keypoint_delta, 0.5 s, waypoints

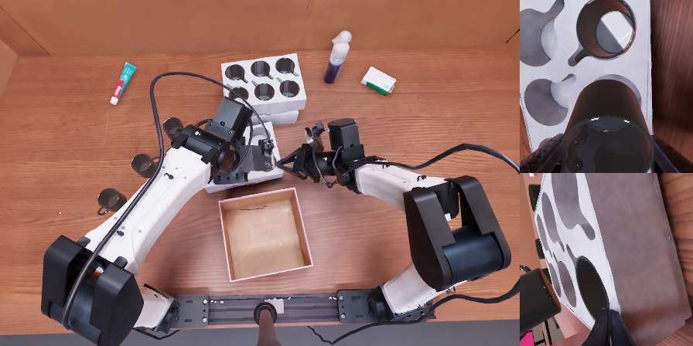R 57 728 280, -83 52 19, 52 85 -9, 0. L -57 666 261, 13 95 28, 8 27 -96, 50. Camera 795, 0 94 33, 100 0 0

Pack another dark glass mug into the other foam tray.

R501508495503508497504507495 L503510503493497507497506482
